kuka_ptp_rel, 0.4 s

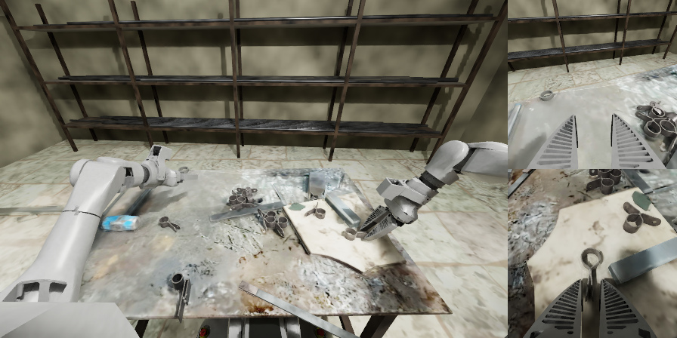R joints -14 -71 -90 -70 27 5 70, 258 -360 38, 5 45 -89, 99 -10 0, 30. L joints 68 25 -5 -102 -8 59 -30, 468 296 144, 81 -26 -53, -31 -95 0, 61. Base. Camera -237 26 589, 86 0 -51, 0 -100 -1

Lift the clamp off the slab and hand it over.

R: PTP_REL {A1 -0.01, A2 -0.22, A3 -0.24, A4 -0.27, A5 0.12, A6 0.04, A7 -0.34}
R: GRIP(0.0)
L: GRIP(61.5)
